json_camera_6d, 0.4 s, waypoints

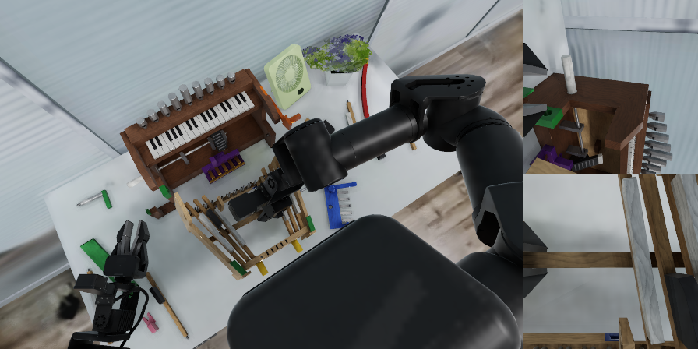R -2 104 766, -30 48 82, -52 -80 28, 14. L -321 134 722, 2 -90 44, 99 -4 -12, 29. Camera 848, 0 -31 -95
{"right": {"position": [-0.002, 0.104, 0.766], "rotation": [-0.800, 0.345, -0.491, -0.521, -0.804, 0.285], "gripper": 0.014}, "left": {"position": [-0.321, 0.134, 0.722], "rotation": [-0.126, -0.440, -0.889, 0.992, -0.038, -0.122], "gripper": 0.029}}

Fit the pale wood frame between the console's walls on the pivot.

{"right": {"position": [-0.015, 0.097, 0.812], "rotation": [-0.849, 0.454, -0.269, -0.521, -0.806, 0.282], "gripper": 0.000}, "left": {"position": [-0.376, 0.125, 0.747], "rotation": [-0.135, -0.518, -0.844, 0.971, -0.239, -0.009], "gripper": 0.029}}
